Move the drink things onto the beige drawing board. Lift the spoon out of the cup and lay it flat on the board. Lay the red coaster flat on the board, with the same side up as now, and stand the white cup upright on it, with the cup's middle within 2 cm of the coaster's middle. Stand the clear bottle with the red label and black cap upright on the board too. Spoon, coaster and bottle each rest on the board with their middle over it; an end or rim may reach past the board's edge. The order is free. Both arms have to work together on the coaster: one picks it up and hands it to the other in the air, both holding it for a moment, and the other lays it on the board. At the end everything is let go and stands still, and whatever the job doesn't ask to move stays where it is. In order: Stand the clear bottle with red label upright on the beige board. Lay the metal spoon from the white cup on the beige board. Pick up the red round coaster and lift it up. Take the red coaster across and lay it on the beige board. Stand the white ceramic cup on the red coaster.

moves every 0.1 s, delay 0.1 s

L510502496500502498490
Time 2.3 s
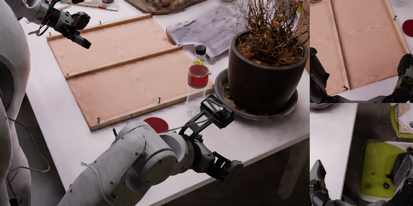C542 R540670388567558547558499419120e440666316 L453666503582556514519497402120e348655442

L519504492500504496490
L528505487500505494493
L533506485500506494500
L533506484499507494500
L533506485499507494500
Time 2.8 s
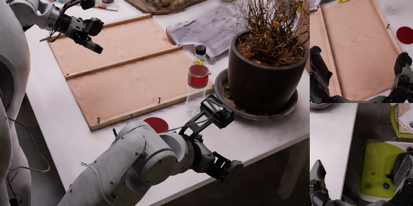C542 R540670388567558547558499419120e440666316 L464668499587549508511496401111e353657442

L533507485499506493500
L532506485500506493500
L532507485500506494500
L534506485499507494500
L533506485499507494500
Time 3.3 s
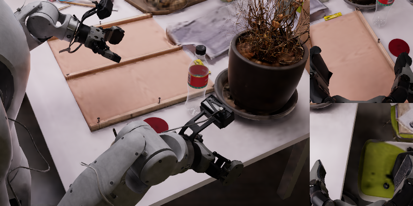C542 R540670388567558547558499419120e440666316 L481671492592539498500496400111e361660444

L533506486500506494500
L533506484500506494500e514502515
L532506484499506494500e513501518
L531508485500507495500
L532507486500506494500
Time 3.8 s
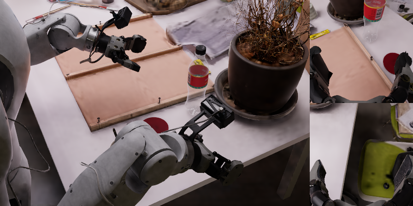C542 R540670388567558547558499419120e440666316 L497674484595529488488496401111e369661450

L530505487500506494500
L519504491500504497500e511499513
L516503493500503498500e508498514
L516503493500503497500
L515503493500503497500
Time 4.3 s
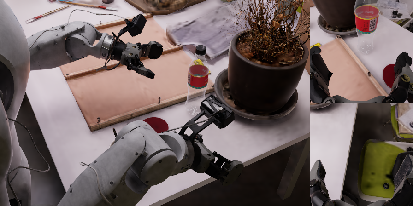C542 R540670388567558547558499419120e440666316 L508676480596522480480498402111e376661455

L512503494500503498500
L510502495
L509501496500501498500e504498509
L507501496e502497510
L505503496500502499500
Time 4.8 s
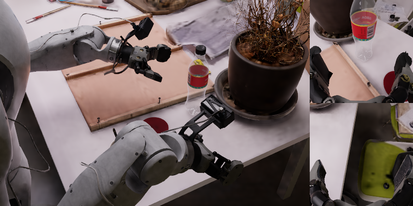C542 R540670388567558547558499419120e440666316 L513677478596518478478498403111e380661458

L506501497
L506501498
L505500497500501499500
L503500498
hold
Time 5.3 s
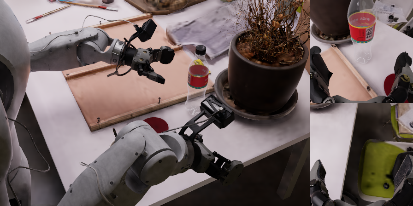C542 R540670388567558547558499419120e440666316 L516677476596517476476499403111e382661460

hold
hold
L515502494
L528505490
L528503489
L526502491
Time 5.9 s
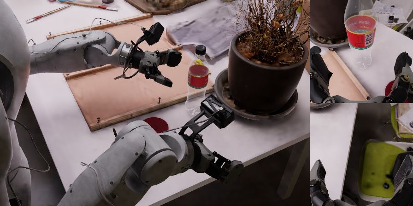C542 R540670388567558547558499419120e440666316 L521679474595517475475499403111e387660460

L526502492
L525502492
L516501495
L513500497
L512500498
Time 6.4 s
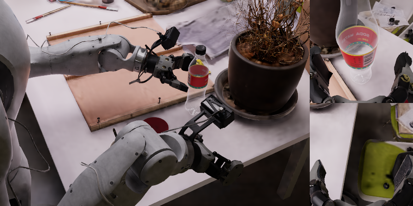C542 R540670388567558547558499419120e440666316 L532680471595517475475499403111e397659460

L512499497
L510500497
L508500498
L507500498
L506499499
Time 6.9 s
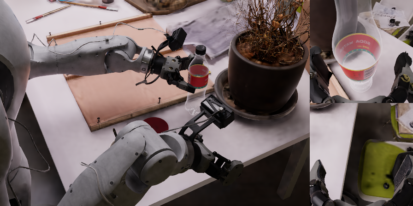C542 R540670388567558547558499419120e440666316 L537680469595517475475499403111e402658460

L506499498
L507500499
L505500499
hold
hold
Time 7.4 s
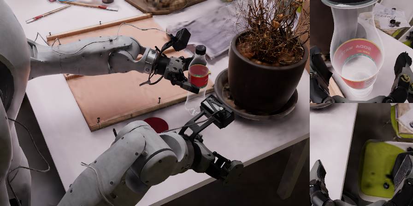C542 R540670388567558547558499419120e440666316 L540680469595517475475499403111e405657460

hold
hold
L500500500500501500460
L500500500500501500460
L500500500500500500460
L499500500500500500460
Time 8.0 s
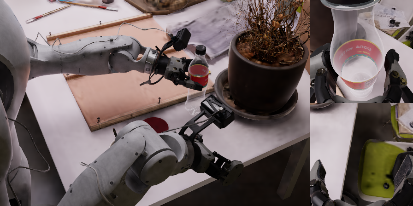C542 R540670388567558547558499419120e440666316 L540680469595517475475499403079e405657460

L499500500500500500460
L500500500500500500460
L500500500500500500460
L500500500500500500460
L500485500
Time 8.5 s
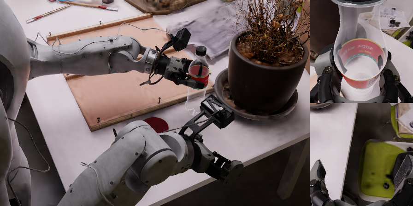C542 R540670388567558547558499419120e440666316 L540680469595517475475499403057e405657460

L500470500
L500459501
L500460500
L500476501
L501490501
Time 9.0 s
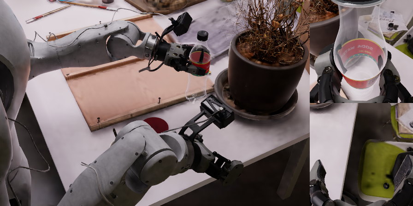C542 R540670388567558547558499419120e440666316 L540668469595517475475499403057e404657459

hold
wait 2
L495499511500498500490
L489499521500496500490
L484500529500494500490
L482501532500493500490
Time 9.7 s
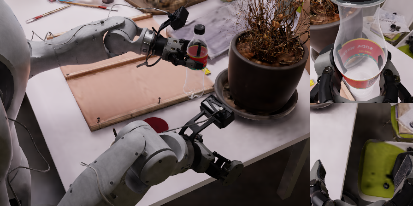C542 R540670388567558547558499419120e440666316 L537665474596516478478499402057e402658460

L481501534500493500490
L488500522500495500490
L488500522500495500490
L485500527500494500490
L481501535500493500490
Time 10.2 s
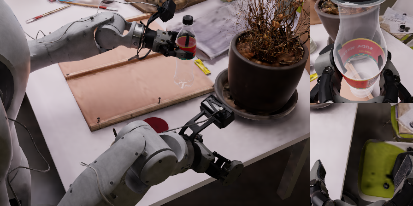C542 R540670388567558547558499419120e440666316 L530665487598516488488499401057e396659461

L488500521500496500490
L488500521500495500490
L485499527500494500490
L481501535500493500490
L488500522500495500490
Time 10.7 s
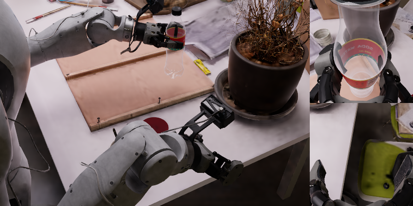C542 R540670388567558547558499419120e440666316 L523665500599516497497498400057e391659462

L488500521500495500490
L485499527500494500490
L481500535501493500490
L488500522501496500490
L488500521500495500490
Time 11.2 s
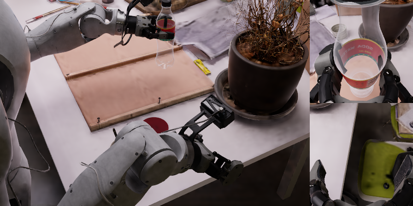C542 R540670388567558547558499419120e440666316 L516665513598516506507499400057e388659464

L484501527499494500490
L480501535500493500490
L488501523500495501490
L488501522500495500490
L485500527500494500490
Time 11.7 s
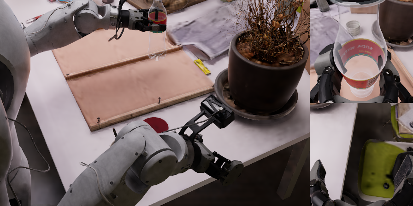C542 R540670388567558547558499419120e440666316 L509665525597516515515499401057e385659466

L480501535500493500490
L487501521500496500490
L487501521500495500490
L485501527500494500490
L481500535500493500490
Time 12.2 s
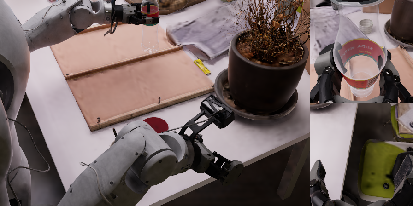C542 R540670388567558547558499419120e440666316 L502664538596516524524499403057e383658468

L488500522500495500490
L488499522500495500490
L485499528500494500490
L481499536500493500490
L488499522500495500490
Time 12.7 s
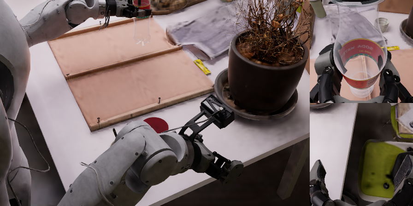C542 R540670388567558547558499419120e440666316 L495665549593517532533498406057e382657470

L489504521500495500490
L486509526500495500490
L483511530500494500490
L490507519501496500490
L496511507
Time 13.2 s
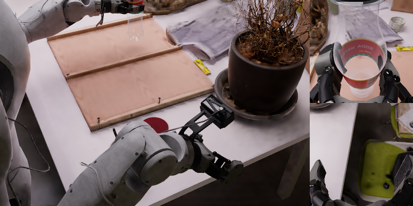C542 R540670388567558547558499419120e440666316 L488668563590517541542498409057e382655474

L499516502
L499519501
L500515501
L500511500
L501509500
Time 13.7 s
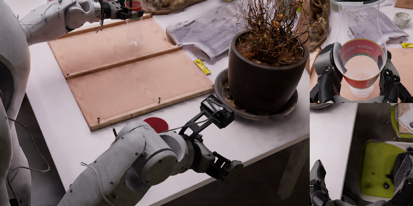C542 R540670388567558547558499419120e440666316 L487674564589516542543499410057e382655474

L501508500
L500504500
L500503500
L500505500
L500507500
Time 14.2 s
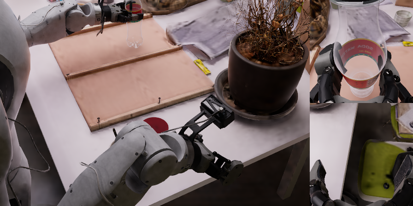C542 R540670388567558547558499419120e440666316 L487678564589516542543499410057e383655475

L501506500
L501503500
hold
hold
hold
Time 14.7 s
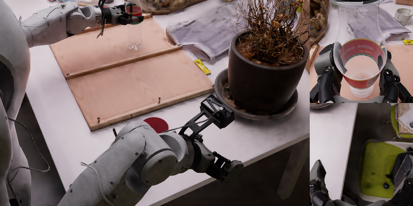C542 R540670388567558547558499419120e440666316 L487680564589516542543499410057e383655475

L500500500500500500540
L500500500500500500540
L500500500500500500540
L500500500500500500528
L500500500500500500514
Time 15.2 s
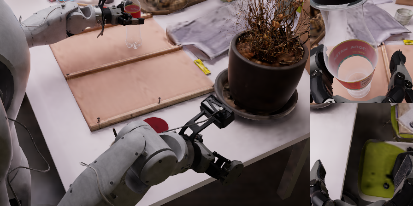C542 R540670388567558547558499419120e440666316 L487679564589516542543499410100e383655475

L500500500500500500506
hold
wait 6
L490498495
L480495490
L470495486
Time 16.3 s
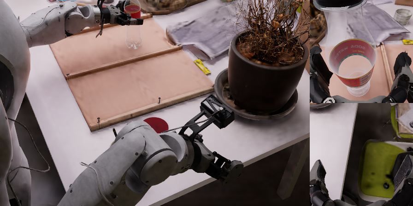C542 R540670388567558547558499419120e440666316 L485678563589516542543499410109e381655474

L467494484
L466494483
L478497489
L487497482501503504460
L491493471502506508460
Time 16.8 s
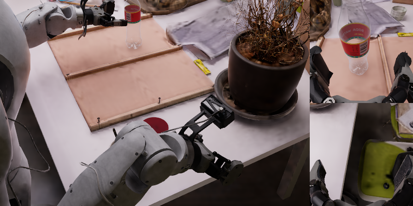C542 R540670388567558547558499419120e440666316 L472676556589517541542500409104e368657466

L490491466502506508463
L492491465502507508482
L494492463503508509493
L495491464503508509500
L497494477502505506500
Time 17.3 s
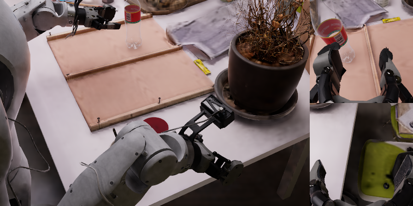C542 R540670388567558547558499419120e440666316 L469673541590528532531508405061e359657461

L497494477502505506500
L496494469502506508500
L497491462503508509500
L498495476502505506500
L498494477502505506500
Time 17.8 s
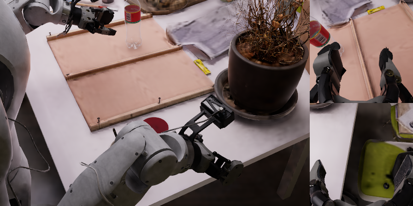C542 R540670388567558547558499419120e440666316 L468669525589540523518515403061e352654458

L496494469502507508500
L497491463503508509500
L498495477502505505500
L499495477501505505500
L497496469502507509500
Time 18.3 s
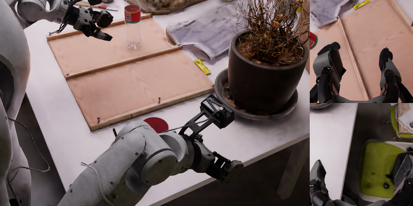C542 R540670388567558547558499419120e440666316 L467666513585549517508520402061e349653459

L499492463503508509500
L499493463503508509500
L500495462503509509500
L501494465503508509500
L502495464503508509500
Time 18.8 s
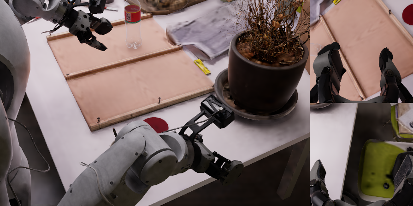C542 R540670388567558547558499419120e440666316 L466665494576564507490524403061e348651463

L503495463503509509500
L503496465502508508500
L504497466503508508500
L504498463503509510500e521489536
L505498466503509508500e522485540
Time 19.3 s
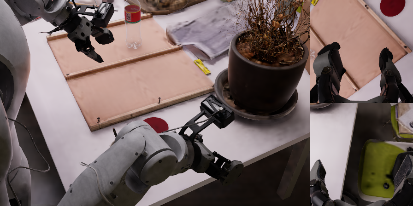C542 R540670388567558547558499419120e440666316 L467665476565576501473524407061e355650473

L505500469504509509500
L506502465503509510500
L508500468502508508500e537471546
L507503471504509509500e543458551
L508505470505510510500
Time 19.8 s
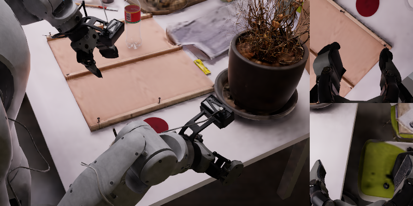C542 R540670388567558547558499419120e440666316 L469666459550586495456521413061e371640492

L508504473505508509500
L509504474504508509500e555463519
L510506471504509509500
L511505474504508508500
L510506472504508509500e553472496
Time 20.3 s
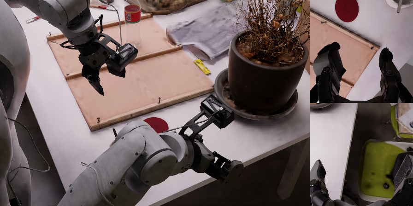C542 R540670388567558547558499419120e440666316 L473669443534594493440516422061e398623503

L511507470504509509500
L511506473504508508500
L510507473504508509500e545479481
L510507472504508509500e544478477
L511506474503507508500
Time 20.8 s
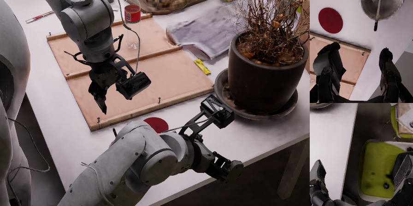C542 R540670388567558547558499419120e440666316 L477674428516599495427508432061e421613497

L507504485502504505500
L504503488502503504500e518486488
L503503487502504504500e519482487
L506502488502504503500
L505503490501503504500
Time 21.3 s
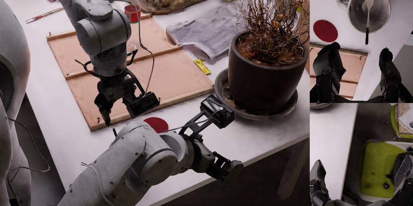C542 R540670388567558547558499419120e440666316 L480676420507600497421503438061e434607488

L503503491501502503500e513485489
L502502493501502502500e512479491
L503500496502502501500
L503501495501502502500
L501502494
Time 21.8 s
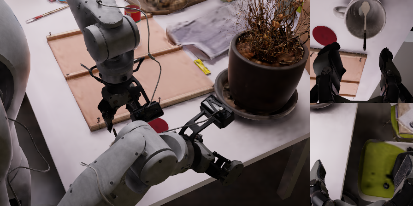C542 R540670388567558547558499419120e440666316 L481677416502600498419500441061e439601483

L501502495501501502500e509480491
L500501496e509475491
L504499502
hold
hold
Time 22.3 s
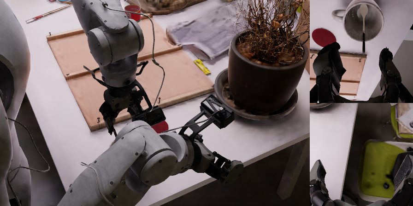C542 R540670388567558547558499419120e440666316 L482677414500600499418499442061e442596481

hold
hold
L491509508500500500469
L485516514500499500469
L481518516500499501480
L485514512e495490508
